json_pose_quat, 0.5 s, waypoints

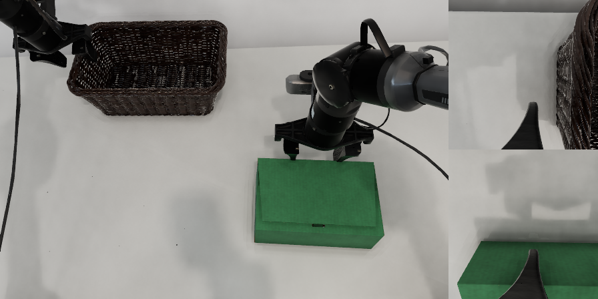R 317 -118 63, 3 1 -100, -8 -100 -1, 64. L 530 314 101, 27 -19 -94, -4 -98 19, 60. Camera 6 11 625, 50 4 -86, -1 -100 -5
{"right": {"position": [0.317, -0.118, 0.063], "rotation": [0.005, -0.999, 0.039, -0.014], "gripper": 0.064}, "left": {"position": [0.530, 0.314, 0.101], "rotation": [0.098, 0.986, -0.005, 0.136], "gripper": 0.060}}

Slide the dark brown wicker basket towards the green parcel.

{"right": {"position": [0.305, -0.117, 0.058], "rotation": [0.000, -0.999, 0.037, -0.001]}, "left": {"position": [0.531, 0.310, 0.095], "rotation": [0.100, 0.985, -0.006, 0.138]}}
